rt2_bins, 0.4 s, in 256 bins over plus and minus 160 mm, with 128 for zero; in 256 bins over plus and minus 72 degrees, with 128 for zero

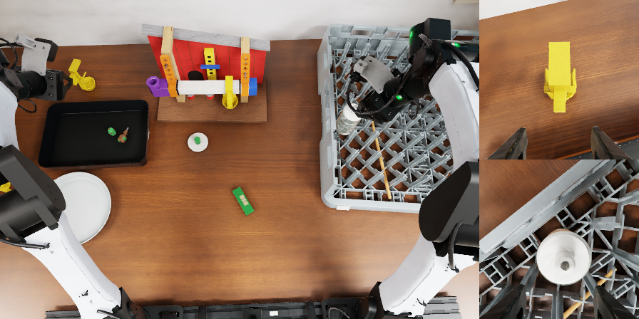R 442 -277 147, 24 24 -94, 72 -70 1, 46. L 562 455 115, 63 -14 -76, -23 -97 -1, 44. Camera 70 27 792, 36 -1 -93, -4 -100 0

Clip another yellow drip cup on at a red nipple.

0 128 128 128 128 128 128 132 136 129 114 128 128 128 136
